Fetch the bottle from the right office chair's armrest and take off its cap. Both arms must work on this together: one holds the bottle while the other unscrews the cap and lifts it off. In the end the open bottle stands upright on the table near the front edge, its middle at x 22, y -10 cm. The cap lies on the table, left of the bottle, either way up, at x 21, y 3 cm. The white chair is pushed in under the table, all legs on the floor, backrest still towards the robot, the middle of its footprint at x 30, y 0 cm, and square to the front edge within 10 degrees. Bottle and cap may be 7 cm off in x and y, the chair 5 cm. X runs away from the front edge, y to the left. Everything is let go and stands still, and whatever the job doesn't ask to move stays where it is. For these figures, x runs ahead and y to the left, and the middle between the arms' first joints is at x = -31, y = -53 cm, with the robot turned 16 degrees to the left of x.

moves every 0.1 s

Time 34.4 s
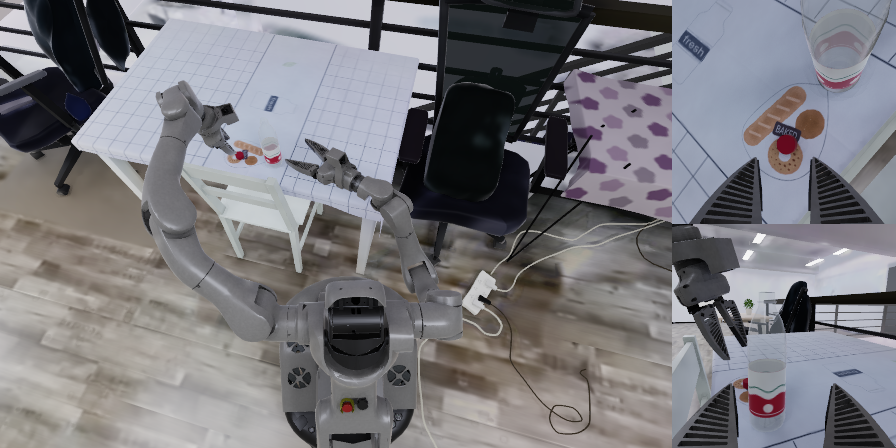C562 R466738446420511559560498580094e559784345 L407742455508593535542529414051e417663341

hold
hold
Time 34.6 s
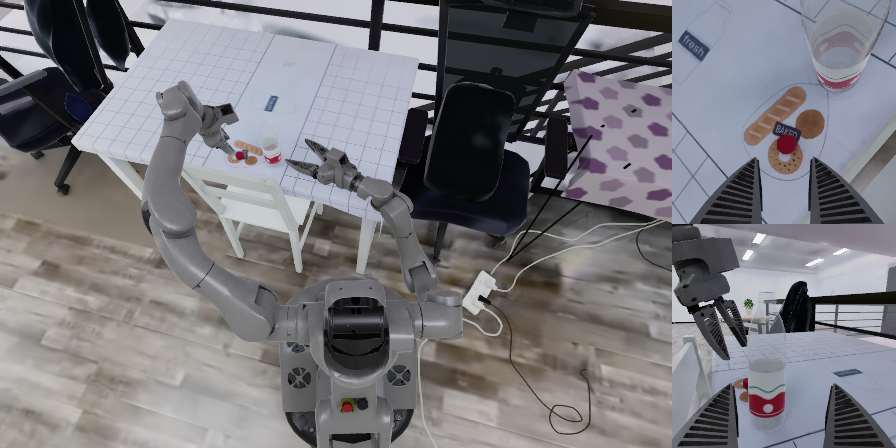C562 R466738446420511559560498580094e559784345 L407743455508593535542529414051e417663341

hold
hold
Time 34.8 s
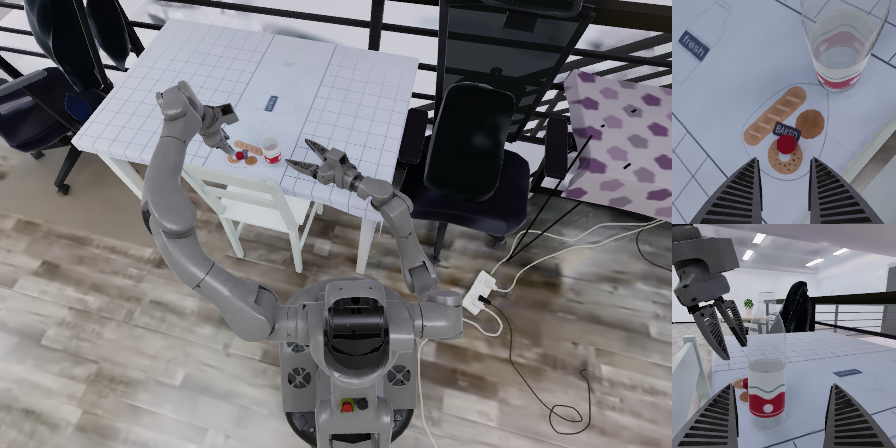C562 R466738446420511559560498580094e559784345 L407743455508593535542529414051e417663341

hold
hold
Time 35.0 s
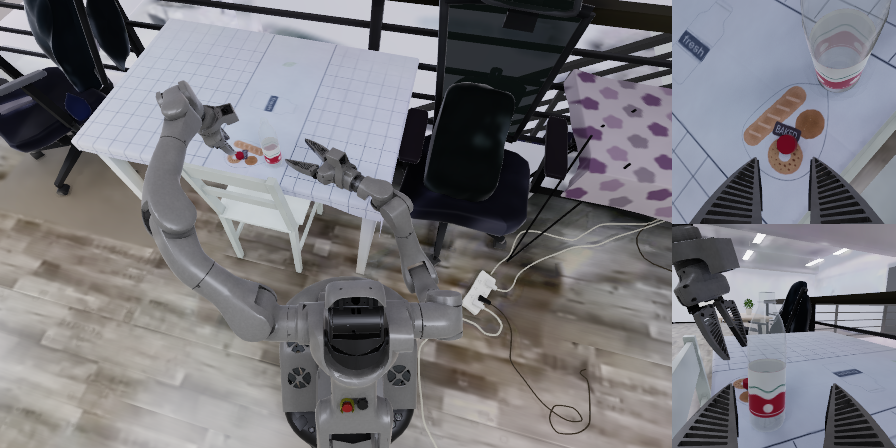C562 R466738446420511559560498580094e559784345 L407743455508593535542529414051e417663341

done
